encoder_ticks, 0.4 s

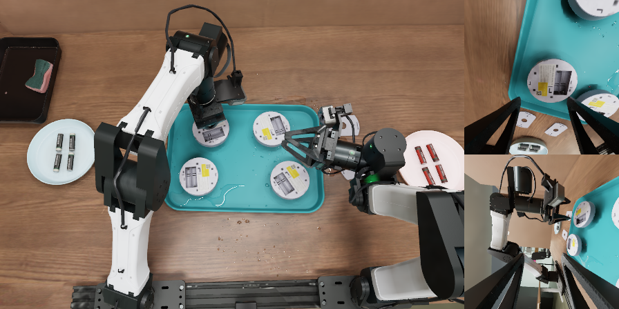R joints 1 97 25 70 -72 82, 307 -82 186, 28 96 -1, 11 -4 -99, 55. L joints -20 132 118 -76 -1 51, 420 98 92, -1 1 -100, -95 -32 1, 68. Camera 63 35 809, 33 0 -94, -3 -100 -1
2065,3154,2330,2850,1225,2976,55,1817,3551,3388,1179,2040,2631,68

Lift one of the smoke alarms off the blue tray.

2065,3154,2330,2849,1225,2976,55,1816,3567,3355,1230,2044,2636,67
